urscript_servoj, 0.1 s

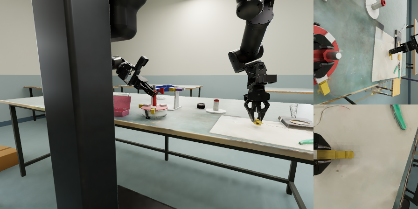R joints -54 -56 89 -63 120 -71 -21, 302 -522 30, -26 -8 -96, -27 96 0, 16. L joints 157 131 106 -122 26 25 -14, 246 -45 122, 8 -82 -57, -100 -9 0, 20. Camera -479 -451 212, 87 47 -18, 47 -88 0
servoj([-0.9483, -0.9789, 1.5461, -1.1037, 2.0878, -1.2383, -0.3726]) # right
rq_move(218) # right
servoj([2.7455, 2.2917, 1.8423, -2.1207, 0.4601, 0.4370, -0.2509]) # left
rq_move(207) # left

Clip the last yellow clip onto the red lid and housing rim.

servoj([-0.9392, -0.9640, 1.4232, -1.1226, 1.9144, -1.3530, -0.1768]) # right
rq_move(255) # right
rq_move(255) # left
